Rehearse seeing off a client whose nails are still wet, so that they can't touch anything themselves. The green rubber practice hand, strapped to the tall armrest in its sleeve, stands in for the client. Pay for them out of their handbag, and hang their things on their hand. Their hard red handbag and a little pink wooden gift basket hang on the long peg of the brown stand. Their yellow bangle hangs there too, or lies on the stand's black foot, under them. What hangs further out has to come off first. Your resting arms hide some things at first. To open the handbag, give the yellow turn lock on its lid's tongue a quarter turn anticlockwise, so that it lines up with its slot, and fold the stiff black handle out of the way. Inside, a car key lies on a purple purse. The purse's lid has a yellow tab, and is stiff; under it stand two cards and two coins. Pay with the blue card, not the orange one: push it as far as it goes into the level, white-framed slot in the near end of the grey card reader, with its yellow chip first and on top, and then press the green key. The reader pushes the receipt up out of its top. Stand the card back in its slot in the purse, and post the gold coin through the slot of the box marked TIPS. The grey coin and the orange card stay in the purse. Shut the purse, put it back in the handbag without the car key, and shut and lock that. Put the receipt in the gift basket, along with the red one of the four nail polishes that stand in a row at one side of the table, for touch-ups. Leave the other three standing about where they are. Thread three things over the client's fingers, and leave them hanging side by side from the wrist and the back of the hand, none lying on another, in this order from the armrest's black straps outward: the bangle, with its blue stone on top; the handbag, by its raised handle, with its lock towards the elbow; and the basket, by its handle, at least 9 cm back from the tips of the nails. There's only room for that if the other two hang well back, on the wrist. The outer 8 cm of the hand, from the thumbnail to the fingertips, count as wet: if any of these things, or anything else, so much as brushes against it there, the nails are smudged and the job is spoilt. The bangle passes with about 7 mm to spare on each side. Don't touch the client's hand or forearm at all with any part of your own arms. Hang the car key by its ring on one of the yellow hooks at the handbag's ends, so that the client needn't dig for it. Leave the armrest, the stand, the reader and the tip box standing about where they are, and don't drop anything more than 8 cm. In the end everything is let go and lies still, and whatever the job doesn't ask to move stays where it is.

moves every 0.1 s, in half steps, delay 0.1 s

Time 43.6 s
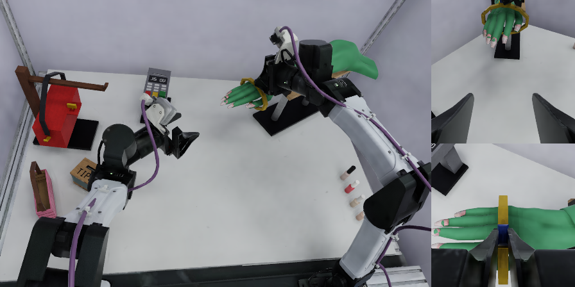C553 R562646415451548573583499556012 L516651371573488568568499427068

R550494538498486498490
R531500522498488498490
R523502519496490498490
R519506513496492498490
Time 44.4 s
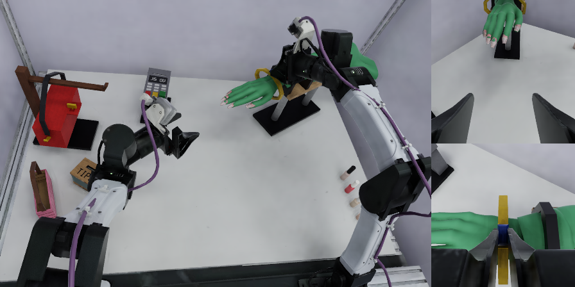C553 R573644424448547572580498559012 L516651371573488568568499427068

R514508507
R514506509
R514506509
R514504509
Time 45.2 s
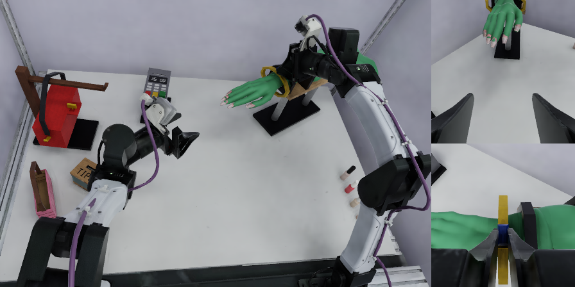C553 R577644427448547571580498560012 L516651371573488568568499427068

R498506496
R498506496
R500506498
R500504498
hold
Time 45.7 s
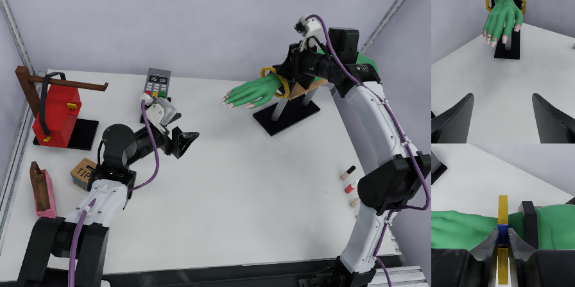C553 R577644427448548570580498560012 L516651371573488568568499427068

hold
hold
hold
hold
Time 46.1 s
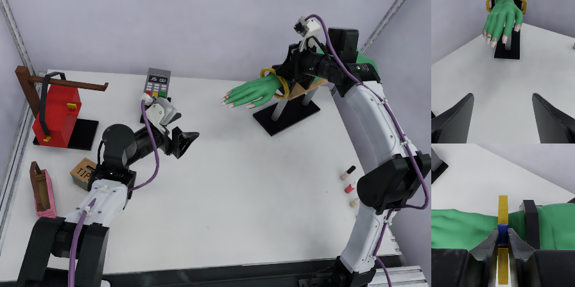C553 R577645427447549570579499561012 L516651371573488568568499427068

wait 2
R500500500500500500514
R500500500500500500511
R500500500500500500510
hold
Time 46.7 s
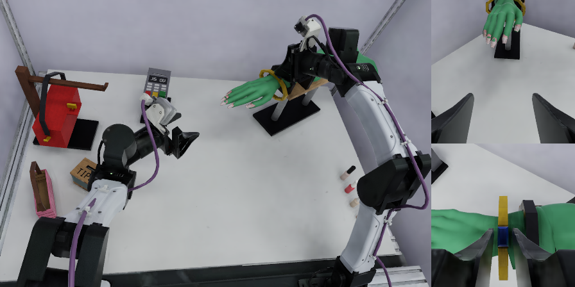C553 R577645427447548570579499561023 L516651371573488568568499427068

hold
hold
L470498501492492504495
L440494505486486507495
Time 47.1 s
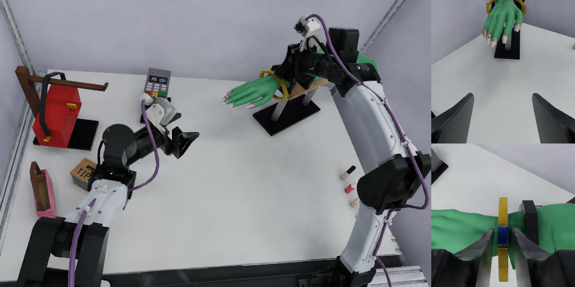C553 R577645427447548570579499561022 L516651371572488568568498427068

L442492505488486507500
R504482494 L436484501488486509495
R507464488 L438492497483488511495
R509454486 L436500497479488511500
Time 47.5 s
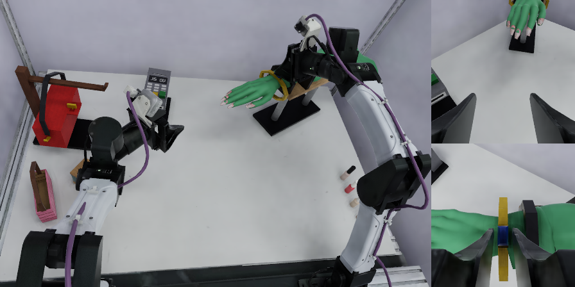C553 R577644427447548570579499561022 L506650374565495576576495435062

R510464463 L424502498477484513495
R507486444492500496500 L424506496475486513495
R507504434488500497500 L432508493475488513500
R506498412490500494506 L434508493475490513495
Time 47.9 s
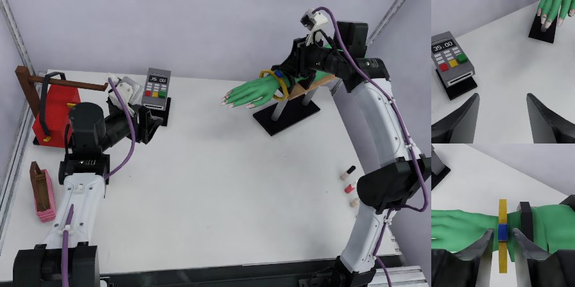C553 R579640424448550569579500561022 L490650377553508584585492447055

R505490398496500496506 L438510493475490513495
R500490386498500496505 L436510493473490513500
R496486414 L458512492478496509500
R494488422502502498500 L456518496476494507495
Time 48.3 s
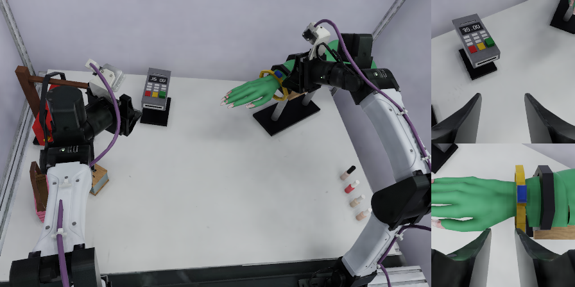C553 R580641411448554566579501562028 L481648378546517587589492455051

R496498426502504496500 L452524496474492507495
R498518410496504494500 L434518501474488509500
R496506428 L448512499480492509500
R498496426502504498505 L448514497480490509495
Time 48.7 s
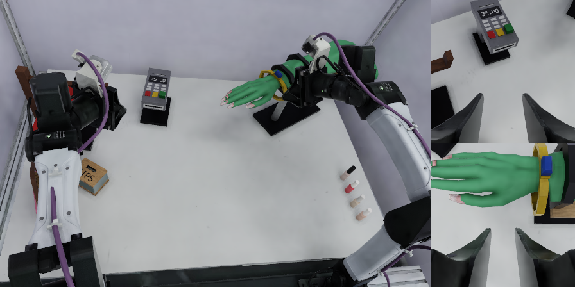C553 R579643398448557564577500563028 L470649380537529588593491464046

R502502422500506500505 L448516497478490509495
R501518406496506498500 L434512499474486509500
R498510426498506498500 L448508499480490509500
R499506432498506498500 L444512497478490509495
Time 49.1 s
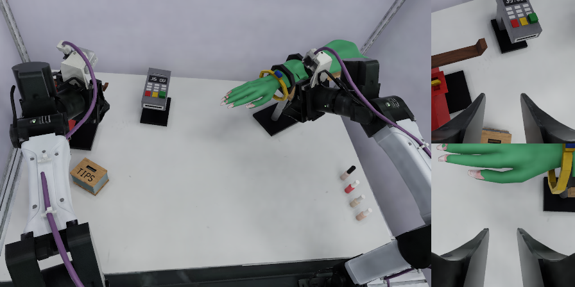C553 R578644388448558563577499564033 L461649381530537588595491471042

R503512432496506498500 L440516495474488509495
R504528428492506496500 L432512499474486509500
R505522444492506498500 L422510500474482509500
R506514466496508498500 L422514496470482509500
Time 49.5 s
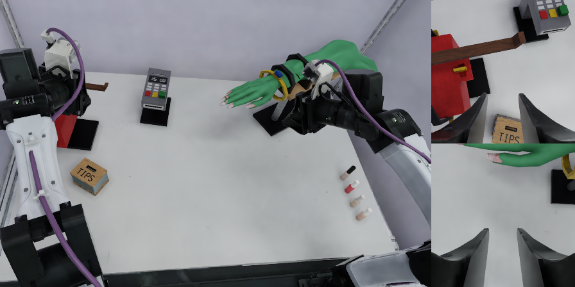C553 R577644379448558563576499564033 L451650383521547586598493480037

R509512484496508498500 L428512496472484509500
R507518488496508498500 L430512495472484509500
R505516486496506498500 L439516491474486507500
R505516486496506498500 L447514491476488507500
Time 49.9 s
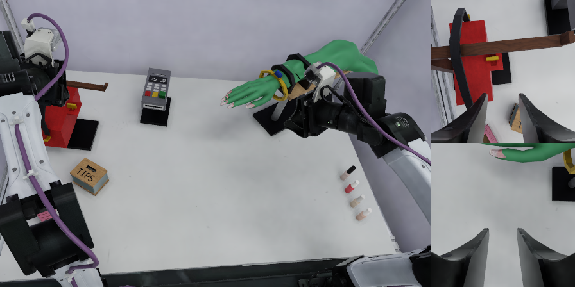C553 R578644377449559563577499563033 L437650385507558581600497493037

R503510488 L455512490480490505500
R504502492 L470510491484494505500
R504498496 L480512495486498503500
L488512499490500502500
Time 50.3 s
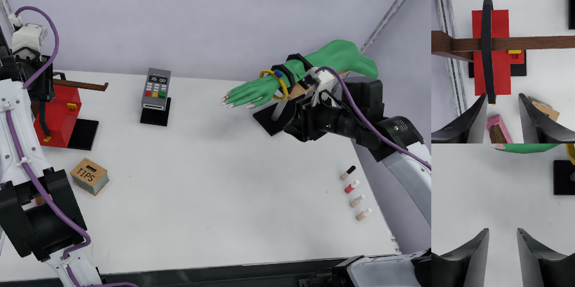C553 R578645376451559563579499562033 L430651386501564577600499499037

L492512502492500502500
L492514504494500500500
L492510506494500500500
L493506510
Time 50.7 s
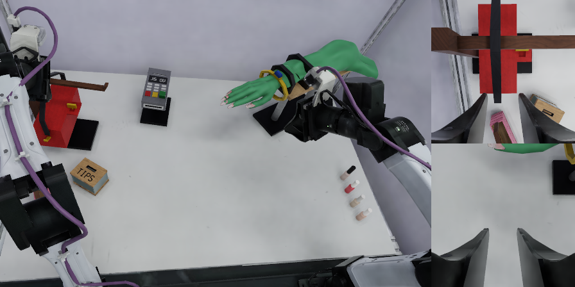C553 R579645376451559564579499561033 L428654386499567574600500501037

L492506508496500502500
L498504504
hold
L506498500
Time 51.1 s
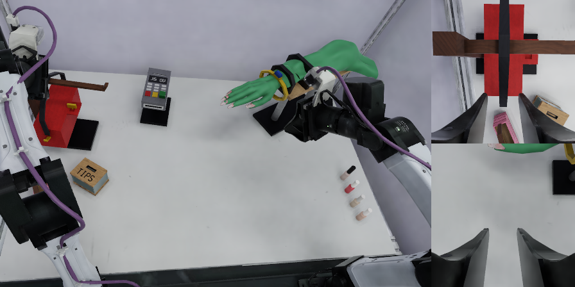C553 R579645376451559564579499561033 L426655388497569572600501503037

L508496500
L508496502
L508496502
L508496502
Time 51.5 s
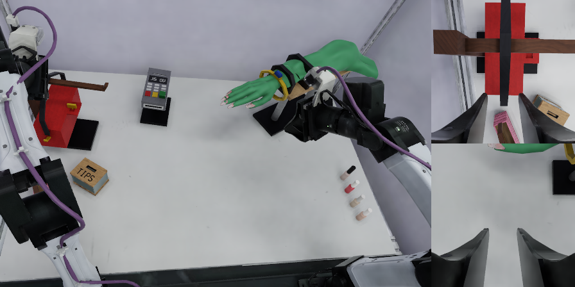C553 R579645376451559564579499561033 L426655388497569572600502503037

L506498502
L506502500
L504500500
L506500502
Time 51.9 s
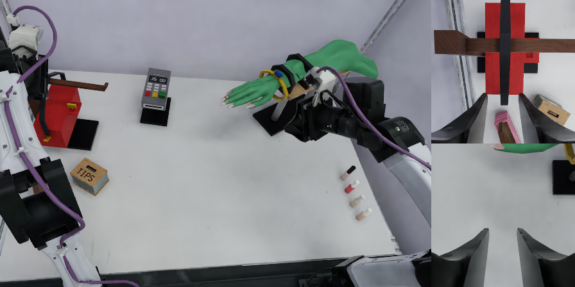C553 R579645376451559564579499561033 L426655387497569572600502503037

L504500502
L504500502
hold
hold
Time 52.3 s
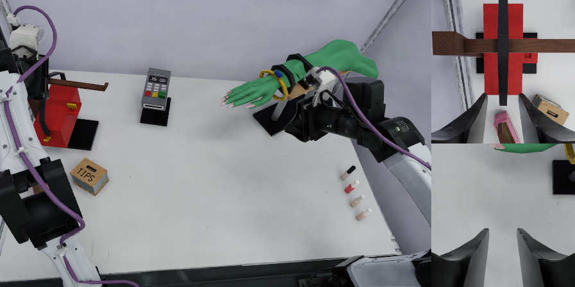C553 R579645376451559564579499561033 L426654388498569572600501502037

hold
L500512510
L499520518
L499526524
L499524524
L499522524
